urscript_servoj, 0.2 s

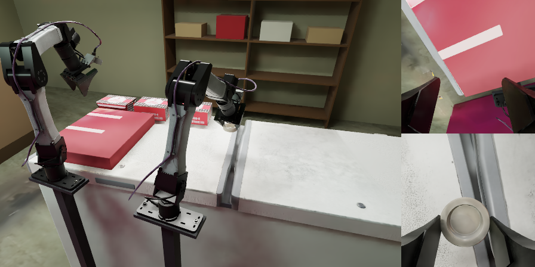R joints -5 110 79 -14 0 0, 495 -274 101, 70 -6 -71, -8 -100 0, 63. L joints 23 88 98 -80 9 38, 279 339 252, 37 -3 -93, -29 -95 -8, 86. Camera -477 -523 603, 81 33 -48, 38 -93 1
servoj([-0.0848, 1.9208, 1.3776, -0.2495, -0.0027, -0.0068]) # right
rq_move(69) # right
servoj([0.3938, 1.5444, 1.7144, -1.4037, 0.1657, 0.6709]) # left
rq_move(3) # left

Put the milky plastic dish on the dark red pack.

servoj([0.1060, 1.9114, 1.4252, -0.2802, 0.0017, -0.0013]) # right
rq_move(122) # right
servoj([0.5800, 1.5778, 1.8338, -1.4481, 0.2681, 0.5850]) # left
rq_move(0) # left
